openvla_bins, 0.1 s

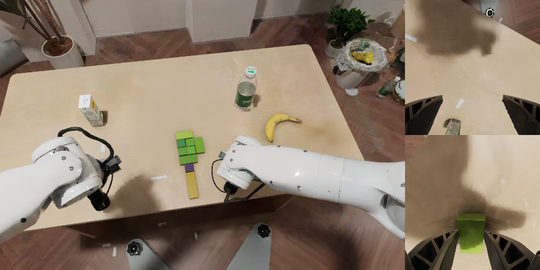R 129 100 803, 17 19 97, -85 -46 24, 26. L -272 107 668, -20 20 96, -82 50 -28, 70. Camera 772, 1 -48 -88

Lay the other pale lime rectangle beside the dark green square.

128 127 126 128 128 128 58 128 128 128 128 128 128 225
